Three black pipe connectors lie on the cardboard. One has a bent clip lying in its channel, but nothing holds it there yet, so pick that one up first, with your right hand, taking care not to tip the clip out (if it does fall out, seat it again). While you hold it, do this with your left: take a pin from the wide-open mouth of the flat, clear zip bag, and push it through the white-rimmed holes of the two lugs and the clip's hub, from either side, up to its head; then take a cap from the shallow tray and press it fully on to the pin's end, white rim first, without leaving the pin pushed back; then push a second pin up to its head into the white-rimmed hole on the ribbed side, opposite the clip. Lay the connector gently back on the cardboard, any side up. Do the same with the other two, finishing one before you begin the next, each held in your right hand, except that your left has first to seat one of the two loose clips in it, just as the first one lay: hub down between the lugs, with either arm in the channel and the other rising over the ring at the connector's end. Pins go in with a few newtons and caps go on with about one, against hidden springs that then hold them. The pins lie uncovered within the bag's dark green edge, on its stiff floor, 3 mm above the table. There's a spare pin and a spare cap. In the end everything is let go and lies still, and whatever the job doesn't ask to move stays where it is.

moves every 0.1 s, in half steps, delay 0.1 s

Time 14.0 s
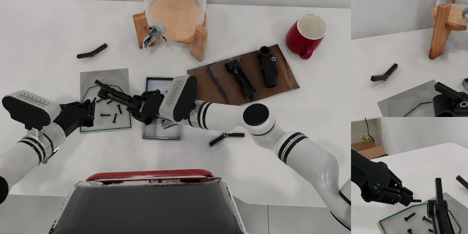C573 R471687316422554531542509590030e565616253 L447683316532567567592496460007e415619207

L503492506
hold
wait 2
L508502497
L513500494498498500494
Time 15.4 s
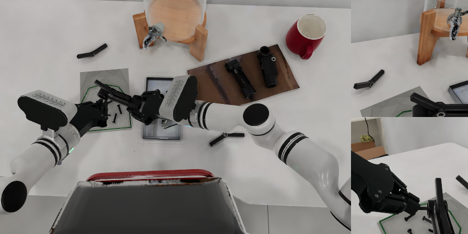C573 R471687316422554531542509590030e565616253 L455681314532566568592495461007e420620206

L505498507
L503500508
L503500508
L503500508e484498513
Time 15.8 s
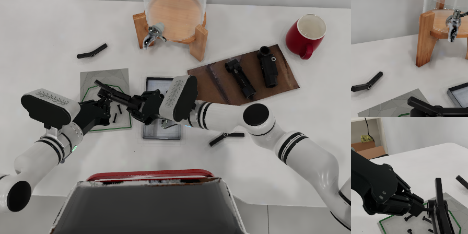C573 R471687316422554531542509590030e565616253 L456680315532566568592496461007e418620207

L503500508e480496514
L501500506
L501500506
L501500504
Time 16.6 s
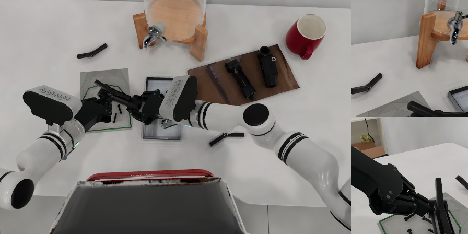C573 R471687316422554531542509590030e565616253 L457681317532566568592495462007e415619210

hold
hold
L503500504
L503500506
L505500507
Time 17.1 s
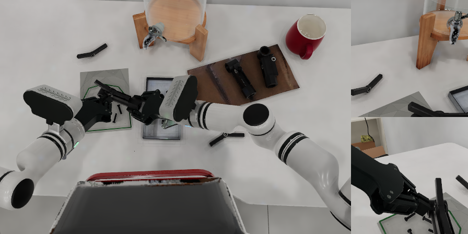C573 R471687316422554531542509590030e565616253 L457681317532566568592496461007e415619210

L506498509
L506498511
L506498511e489498516
R497500496 L506498511e484498515
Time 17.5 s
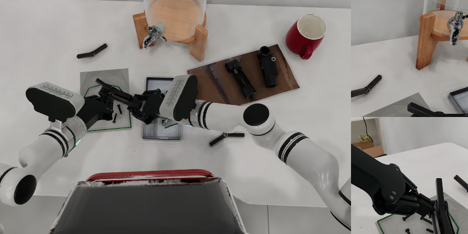C573 R471687316422554532543508590030e565616253 L458681318531566568592496462007e415620212

R497500496 L504498509
L501496506
R495498497 L501496504
R495498497 L500496502
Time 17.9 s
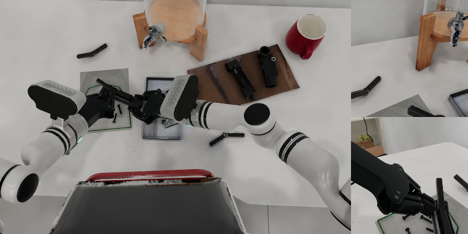C573 R471687316422554532542509590030e565616253 L458681319532566568592496461007e413619214

R495498497 L500496502
R495500497 L500496502
R495500497 L500496502
R495500497 L500496502
L502496502
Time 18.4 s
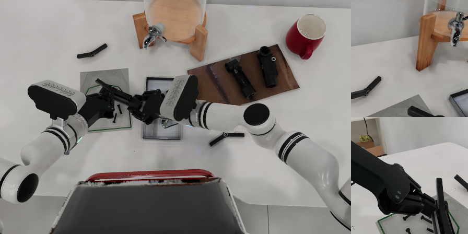C573 R471687316422554531542509590030e565616253 L458681319531566568592496461007e413619214

L502498502
hold
L503498504
L503498504
L503496504
L502496502500500498514
L502496502500500498506
L502498502
R503500504
hold
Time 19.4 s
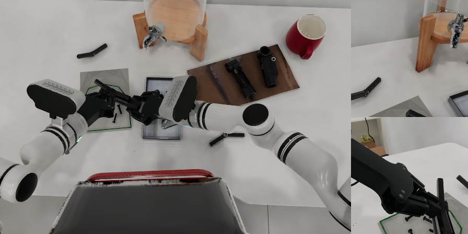C573 R470687316421554531542509591030e565616253 L458680320532566568592495461013e413619214

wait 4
L497504494
L494508489
L490512479
L487516474
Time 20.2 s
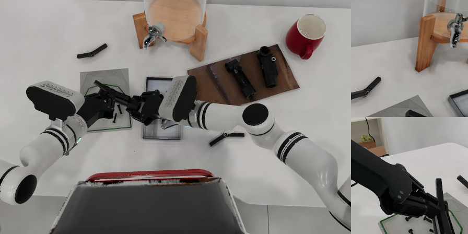C573 R470687315421554531541509591030e565616253 L458681319532566568592495461013e412619213

L488514478
L491510483
L494506491500500502493
L497504494500500500493e490496500
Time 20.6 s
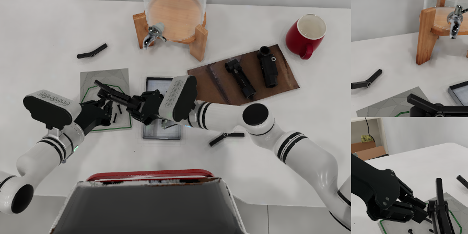C573 R470687316421554531542509591030e565616253 L456683315532566568592495461011e411618210

Le488496502
L498502498
hold
hold
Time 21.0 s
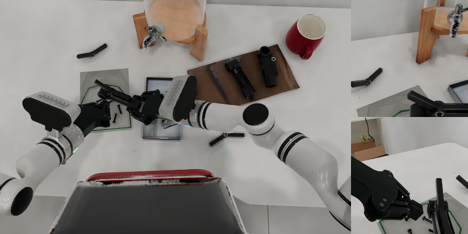C573 R470687316422554531542509591030e565616253 L456683315532566568592495461002e410617210

hold
L503502504
L506500509
L508498513
L509498515
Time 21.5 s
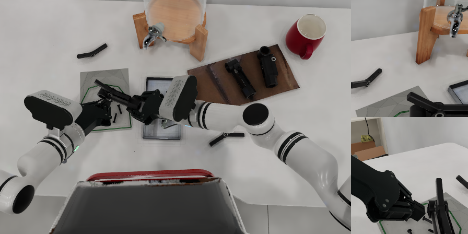C573 R470687316422554531542509591030e565616253 L456683316532566568592495461002e410618211

L509498515
L509498515
R497500494 L509498515
R497500492 L511496516
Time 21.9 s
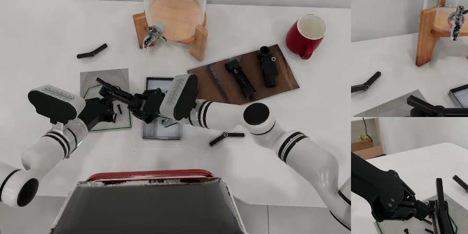C573 R471687317422554532543508590030e565616253 L458684318532566568592495461002e412619213

R494498491 L509494515
R490498488 L506494513e493500516
R489498486 L504492509e492498512
R487498484 L503492508
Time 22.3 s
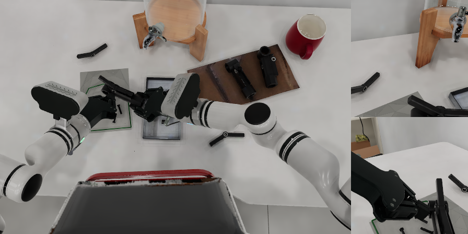C573 R472687318423554533544508589030e566616253 L459684320532567567592494462001e412619215

R487496484 L500492500
R487498484 L497494494
R489498486 L491496485
R492500489 L488498480
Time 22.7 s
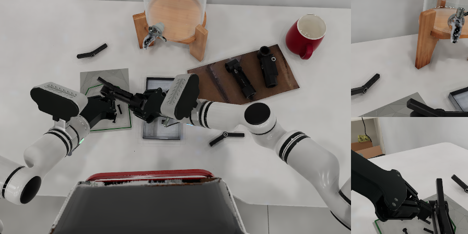C573 R472687317422554532543508590030e566616253 L459683319532566568592495461001e411619215

R495500495 L489500484
L491502485
L491500485
L491500485
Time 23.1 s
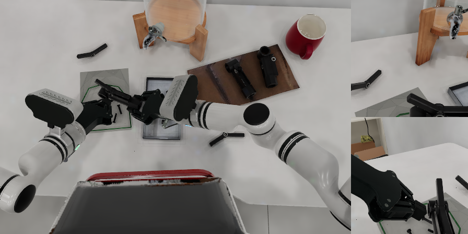C573 R471687316421554531542509590030e565616253 L457683316532566568592495461001e409617211

L492500487
L494500487
L494500487
L494500491
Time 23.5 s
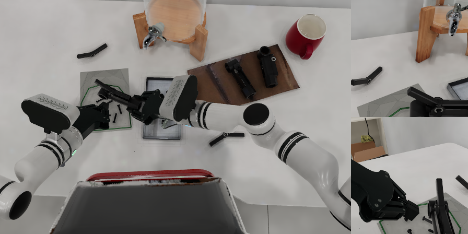C573 R471687316421554531542509590030e565616253 L456683314532566568592495461001e408616209

L497500496
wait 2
L503500504
L503502508
L506502513
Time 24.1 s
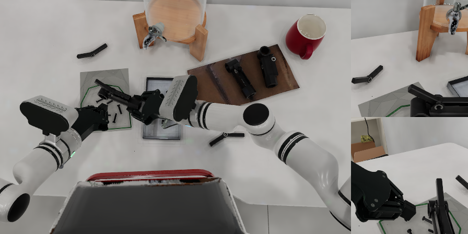C573 R471687316422554531542509590030e565616253 L455683313532566568592495461001e408616209

L507502519500502500500
L510500521
L510500521
L511500516
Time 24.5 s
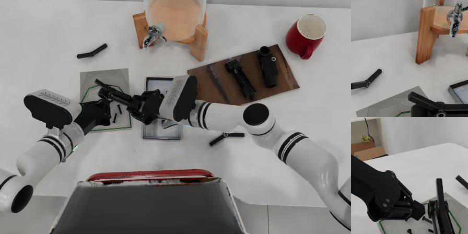C573 R471687316422554531542509590030e565616253 L456684316533566568592496460001e408617212

L511498514
L508496513
L508494513
R497498496 L511494514
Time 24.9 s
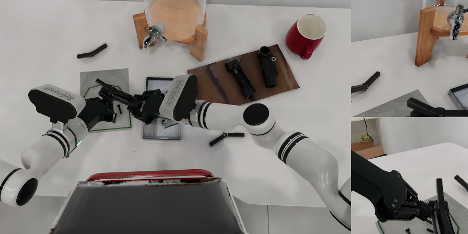C573 R471687316422554532542508590030e565616253 L458684318533566567592495460001e409618215

R497498496 L511494516
R497498496 L510492512
R497498494 L510492510
R495498493 L508492509e494498511
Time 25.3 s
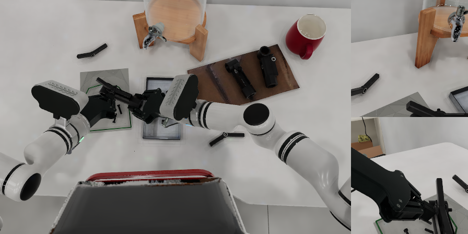C573 R471687317422554532543508590030e565616253 L459684320532567567592496460001e410619216

R495498493 L506492509e494498509
R494498491 L500492502
R492498491 L497492494
R492498491 L491492485
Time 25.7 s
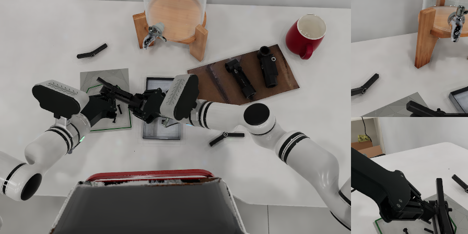C573 R471687317422554532543508590030e565616253 L459684320532567567592495460001e409618217

R495498495 L489494482
L491500483
L491502485
L492500487
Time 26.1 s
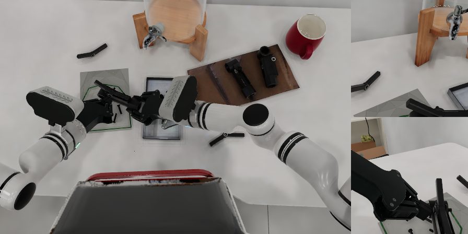C573 R470687315421554531541509591030e565616253 L457683317533566568592495460001e408617214

L489500486
L491502485
L494502491
L494500491
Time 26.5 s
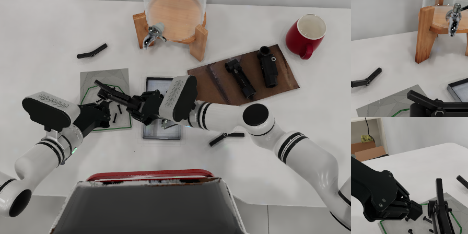C573 R470687316421554531542509590030e565616253 L456683314533566568592495460001e407616211

L494500489
L495500493
hold
hold
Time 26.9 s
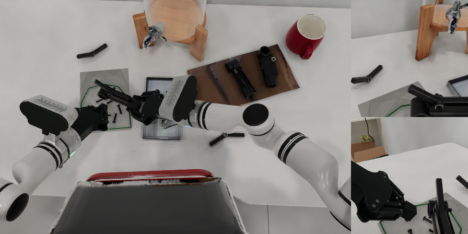C573 R470687316422554531542509590030e565616253 L455684313533566568592495460001e406615210

hold
R516486507507504503490 L519500494496504503516
R531472513513508504490 L539502491491506506516
R550464517517514505490 L561502489489508508510
